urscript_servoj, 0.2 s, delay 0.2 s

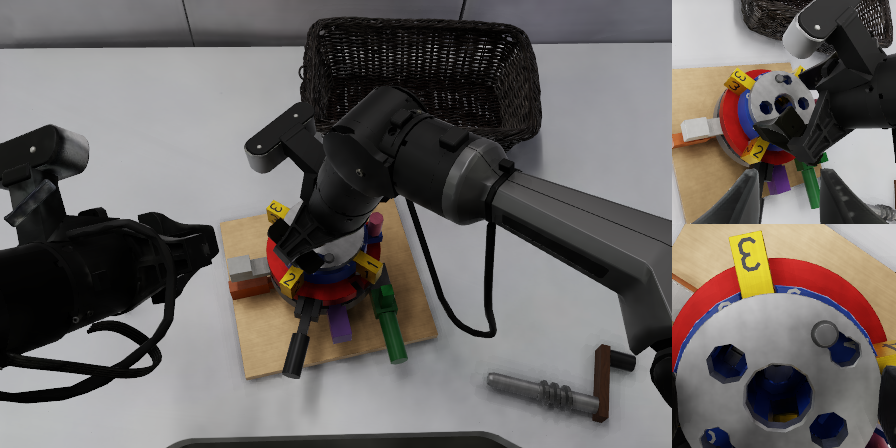R joints 49 112 -89 -3 56 4, 312 15 128, 20 19 -96, 72 -69 1, 86. L joints -49 54 -50 14 44 -56, 213 115 279, 59 -46 -66, -10 -85 51, 24. Camera -9 9 698, 50 -1 -87, -1 -100 1
servoj([0.8488, 1.9476, -1.5521, -0.0530, 0.9834, 0.0675]) # right
rq_move(36) # right
servoj([-0.8618, 0.9351, -0.8737, 0.2358, 0.7623, -0.9751]) # left
rq_move(193) # left

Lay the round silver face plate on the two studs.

servoj([0.8443, 1.9479, -1.5561, -0.0463, 0.9944, 0.0833]) # right
rq_move(0) # right
servoj([-0.8121, 0.9805, -0.8777, 0.2456, 0.7715, -1.0044]) # left
rq_move(192) # left
